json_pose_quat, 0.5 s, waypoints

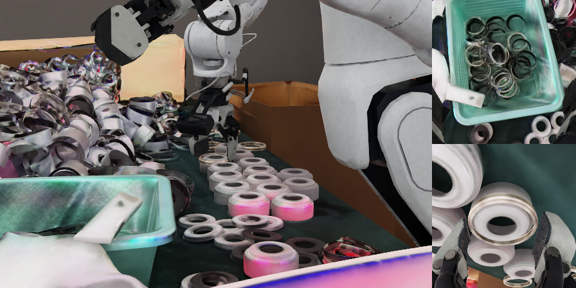R 248 -121 30, -2 -3 -100, 77 -64 0, 71. L 461 357 282, 80 -20 -57, -23 -97 2, 120. Camera 472 1114 317, -18 -96 -20, -98 18 0
{"right": {"position": [0.248, -0.121, 0.030], "rotation": [0.009, 0.905, 0.425, -0.015], "gripper": 0.071}, "left": {"position": [0.461, 0.357, 0.282], "rotation": [0.061, 0.882, -0.097, 0.457], "gripper": 0.120}}

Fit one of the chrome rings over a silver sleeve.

{"right": {"position": [0.253, -0.123, 0.022], "rotation": [0.010, 0.906, 0.424, -0.015], "gripper": 0.055}}
